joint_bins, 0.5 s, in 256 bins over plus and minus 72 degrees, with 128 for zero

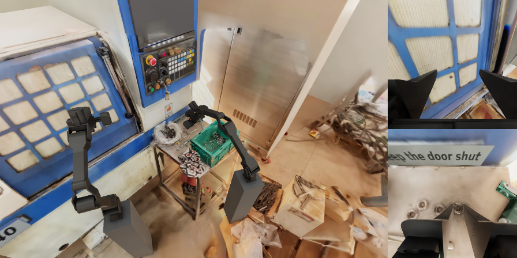R joints 21 146 125 -41 -5 -8, 557 -175 14, 41 24 -88, 50 -87 -1, 15. L joints 0 67 85 -37 0 0, 357 398 414, 95 -1 -32, -1 -100 1, 86. Camera -464 99 1047, 67 -19 -72, -28 -96 0

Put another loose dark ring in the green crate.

128 117 123 124 128 128 0 128 128 128 128 128 128 254
